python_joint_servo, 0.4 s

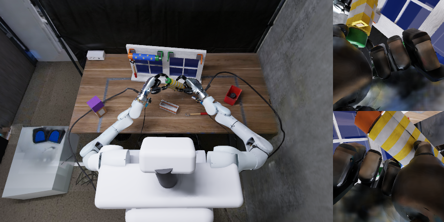R joints -38 -60 -43 -109 -2 5 -15, 572 -48 231, 27 82 -50, -92 7 -37, 40, tips -25 -136 245, -24 -190 246, -5 -142 145, 20 -138 143, 37 -147 131. L joints 46 46 38 -105 -2 -16 20, 550 13 297, 22 -97 -13, 96 19 20, 34, tips -44 145 231, -44 190 229, -20 155 132, 0 156 130, 15 166 116. Camera -180 -10 1308, 46 2 -89, 2 -100 -2
right.servo_j([-0.672, -1.044, -0.755, -1.905, -0.030, 0.082, -0.263])
right.gripper.move(0.040)
right.move_thumb(-0.025, -0.136, 0.245)
right.move_index(-0.024, -0.190, 0.246)
right.move_middle(-0.005, -0.142, 0.145)
right.move_ring(0.020, -0.138, 0.143)
right.move_little(0.037, -0.147, 0.131)
left.servo_j([0.809, 0.794, 0.655, -1.836, -0.028, -0.271, 0.349])
left.gripper.move(0.034)
left.move_thumb(-0.044, 0.145, 0.231)
left.move_index(-0.044, 0.190, 0.229)
left.move_middle(-0.020, 0.155, 0.132)
left.move_ring(0.000, 0.156, 0.130)
left.move_little(0.015, 0.166, 0.116)

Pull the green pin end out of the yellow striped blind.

right.servo_j([-0.672, -1.048, -0.754, -1.907, -0.028, 0.082, -0.262])
right.gripper.move(0.015)
right.move_ring(0.021, -0.138, 0.143)
left.servo_j([0.873, 0.931, 0.553, -1.989, -0.134, -0.229, 0.333])
left.gripper.move(0.011)
left.move_thumb(-0.044, 0.144, 0.231)
left.move_index(-0.044, 0.191, 0.230)
